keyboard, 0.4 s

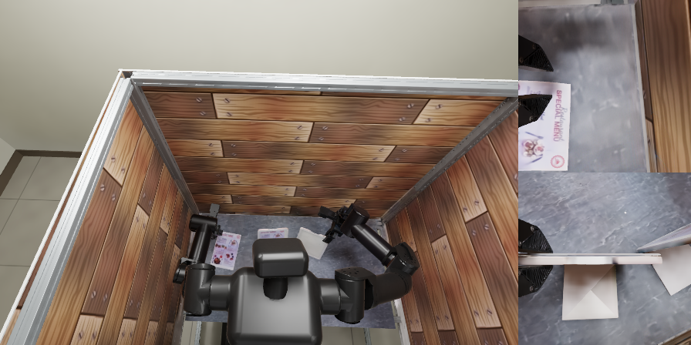R 364 1430 435, -26 95 -19, 36 28 89, 14. L -239 1570 515, 3 99 17, 98 0 -18, 29. Camera 1630, 1 86 51, 100 -1 0

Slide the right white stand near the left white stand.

R> f4 z26 L> x1
